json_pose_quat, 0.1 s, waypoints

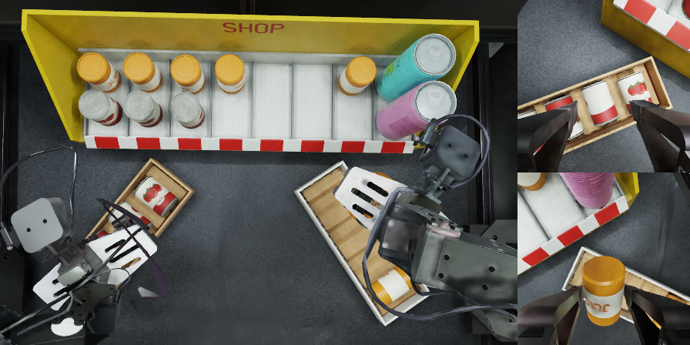R 139 -179 158, 21 -10 -97, -52 -86 -2, 41. L 96 197 128, 39 15 -91, 50 -86 8, 48. Camera 149 -2 708, 5 -3 -100, 0 -100 3
{"right": {"position": [0.139, -0.179, 0.158], "rotation": [0.021, 0.956, -0.267, 0.115], "gripper": 0.041}, "left": {"position": [0.096, 0.197, 0.128], "rotation": [0.018, -0.941, -0.261, -0.213], "gripper": 0.048}}

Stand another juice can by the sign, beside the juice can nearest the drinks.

{"right": {"position": [0.216, -0.138, 0.184], "rotation": [0.022, 0.931, -0.147, 0.332], "gripper": 0.028}, "left": {"position": [0.045, 0.240, 0.113], "rotation": [-0.022, -0.924, -0.381, -0.002], "gripper": 0.047}}
